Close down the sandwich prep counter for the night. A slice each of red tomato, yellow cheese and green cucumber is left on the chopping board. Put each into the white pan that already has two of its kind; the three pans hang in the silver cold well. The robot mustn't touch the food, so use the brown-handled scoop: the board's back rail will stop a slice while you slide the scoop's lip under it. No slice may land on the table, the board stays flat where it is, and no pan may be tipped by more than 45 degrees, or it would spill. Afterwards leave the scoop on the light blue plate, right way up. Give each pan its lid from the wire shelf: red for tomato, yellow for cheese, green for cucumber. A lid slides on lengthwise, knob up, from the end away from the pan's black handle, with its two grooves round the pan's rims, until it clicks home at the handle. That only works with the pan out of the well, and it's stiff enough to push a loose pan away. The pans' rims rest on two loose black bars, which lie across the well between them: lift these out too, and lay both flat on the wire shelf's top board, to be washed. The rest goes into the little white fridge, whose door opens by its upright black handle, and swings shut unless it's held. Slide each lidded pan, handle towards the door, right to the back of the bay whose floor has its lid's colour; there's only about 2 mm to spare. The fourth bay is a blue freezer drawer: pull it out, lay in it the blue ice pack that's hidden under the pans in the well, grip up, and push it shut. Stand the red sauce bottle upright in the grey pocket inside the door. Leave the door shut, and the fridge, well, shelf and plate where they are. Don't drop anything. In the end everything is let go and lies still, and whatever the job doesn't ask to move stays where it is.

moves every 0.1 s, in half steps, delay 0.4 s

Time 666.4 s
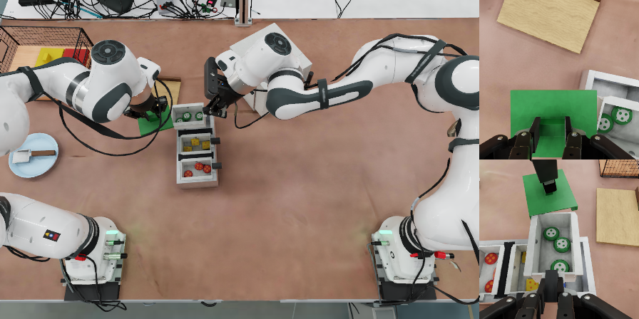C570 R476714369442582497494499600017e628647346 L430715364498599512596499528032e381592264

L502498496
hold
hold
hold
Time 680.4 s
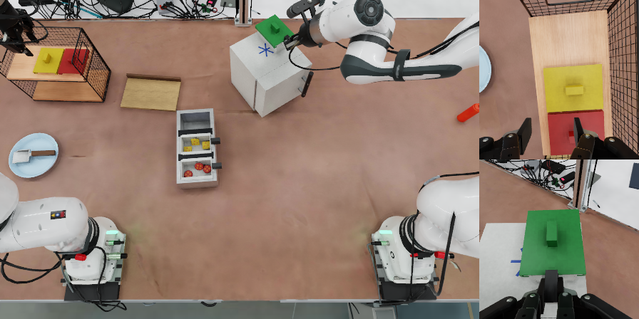C570 R544695424465579550582500558017e660617326 L329696419497600500511500599053e368602308

R504496506 L498512522500494492500
R504496504 L500512522500496494500
R502496504 L500510520500496494500
L502510520500496494500
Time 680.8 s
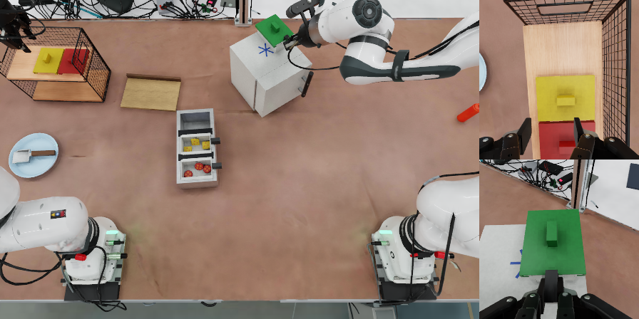C570 R544695425466579551583500556017e658616325 L325697423497600500508501600053e367605313

L504508518500496494500
L506504516500498494500
L508502512500498494500
L510498510500498494500
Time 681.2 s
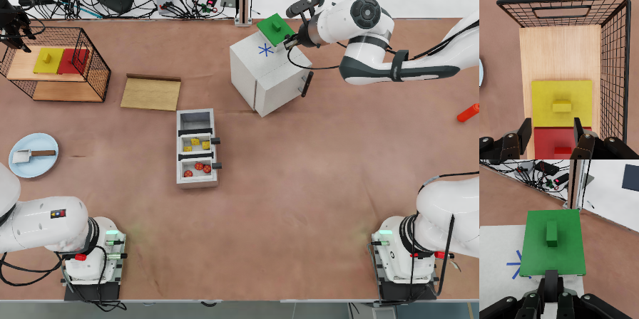C570 R545695425468579552584498554017e657615325 L324699425498600499506501600053e366607315

L510498508500498494500
L512498508502498494500
L512498508502498494500
R498500498 L508500506
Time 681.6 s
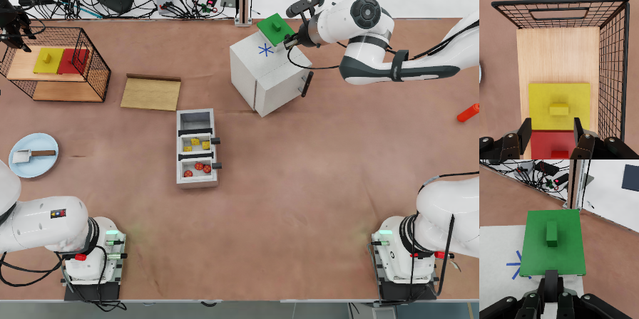C570 R545695425468579553584498554017e657615325 L323700426498600499505501600053e365608317

R498500496 L506500504
R498500496 L504500502
hold
hold
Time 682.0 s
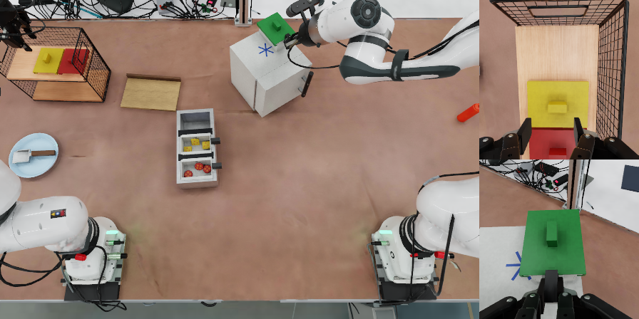C570 R545695426468579553584498554017e657615325 L324700426499600499504501600053e365608317

hold
hold
hold
hold
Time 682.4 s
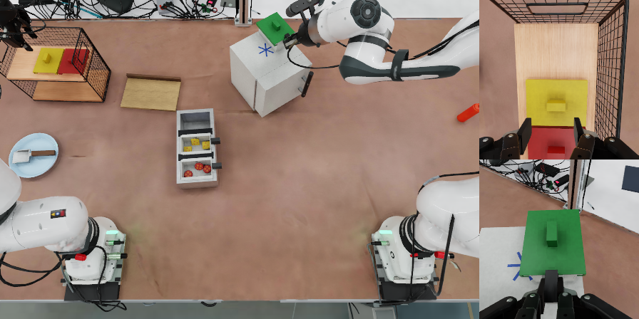C570 R544694426467578553584498555017e657615324 L324700427500600500503500600053e365608317

hold
hold
hold
hold
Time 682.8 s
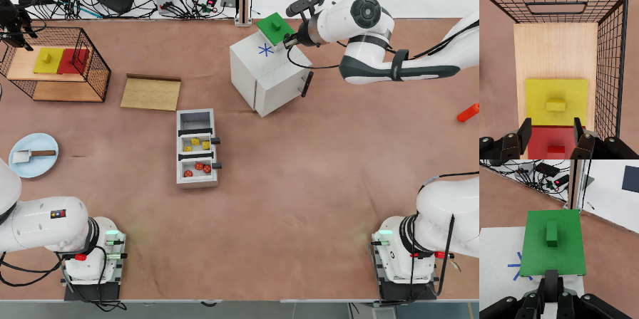C570 R544694426467578553584498554017e657615325 L324700427500600500504500600053e366608317

hold
hold
R500502500500498500527 L498526498
R500502500500498500527 L498552498500502500500
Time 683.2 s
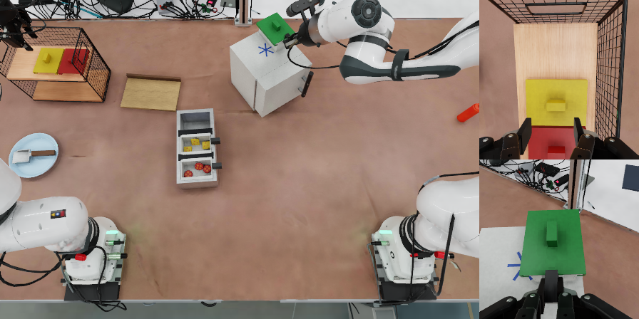C570 R545695426467579552584499554017e657615325 L324700427500600500504500600053e366608317

R500502500500500500527 L496574498
R500502500500500500518 L494588500
L494578500
L494564500
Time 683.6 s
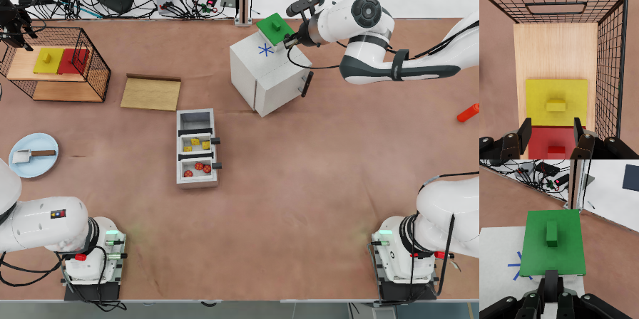C570 R544695425467579552584499554022e657615325 L324701427500600499504501600053e365609318

R506476492 L496548500
R510448484 L496540502
R514426474 L498526502
R520416468 L498518502
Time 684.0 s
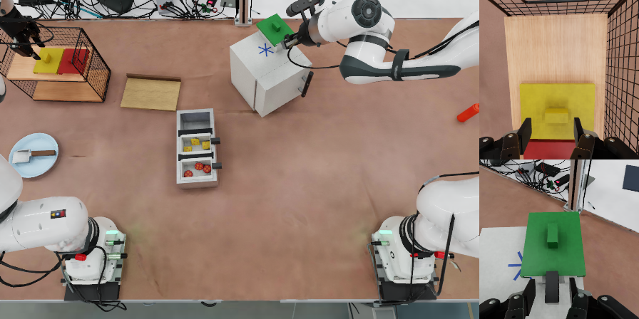C570 R544694425467579552584499555044e658615325 L324712426501600498505502600053e365611320

R504440450500494494500 L498510500
R486466436500488492500 L498506500
R466498426500484492500 L498506500
R454516422500480492500 L498506500
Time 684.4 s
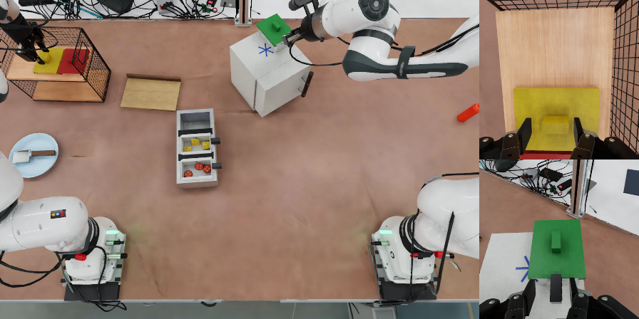C570 R544686424464578552583501556044e660614323 L324717426500600498505502600053e365612322

R450524424498480492500 L500504498
R446522428500478494500
R440520430500478496500
R434518428498478498500 L502494498
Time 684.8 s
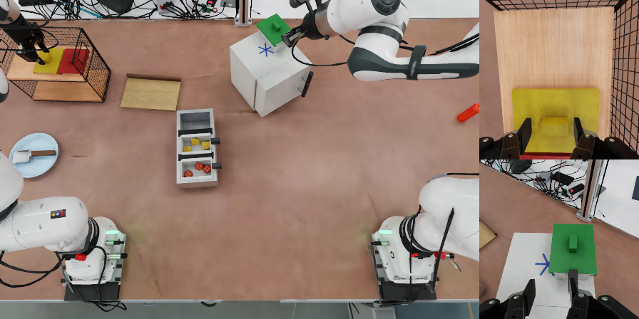C570 R541679415461578549579500562044e663612319 L323718427500600498505502600053e365612322

R430518428498476500500 L502494498
R428516426498476500500 L502494498
R428516426498476500500 L502496498
R428518426496474502500
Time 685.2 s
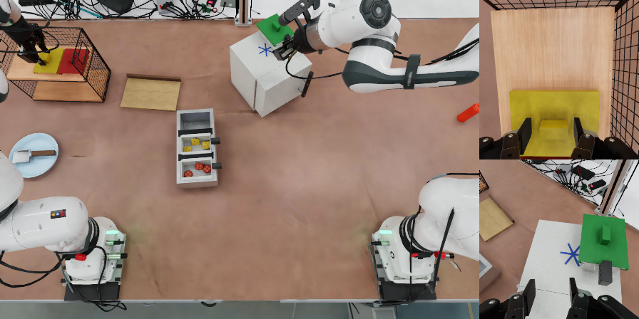C570 R533683404458579545571498570044e662612319 L323719427500600499505501600053e365612322

R428518426496474502500
R428518426496474502500
R428520426494474502500
R426522426494474502500
